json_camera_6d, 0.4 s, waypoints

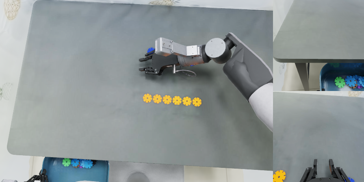R 24 -92 857, -84 10 54, 2 -98 22, 27. L -331 288 872, 9 -55 83, 100 3 -9, 3. Camera 854, -1 -25 -97
{"right": {"position": [0.024, -0.092, 0.857], "rotation": [-0.546, -0.194, -0.815, 0.022, -0.976, 0.218], "gripper": 0.027}, "left": {"position": [-0.331, 0.288, 0.872], "rotation": [-0.024, -0.834, -0.551, 0.995, 0.031, -0.090], "gripper": 0.003}}

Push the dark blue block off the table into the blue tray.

{"right": {"position": [0.081, -0.152, 0.894], "rotation": [-0.546, -0.272, -0.792, 0.159, -0.962, 0.220], "gripper": 0.026}, "left": {"position": [-0.331, 0.288, 0.873], "rotation": [-0.024, -0.834, -0.552, 0.995, 0.032, -0.091], "gripper": 0.000}}
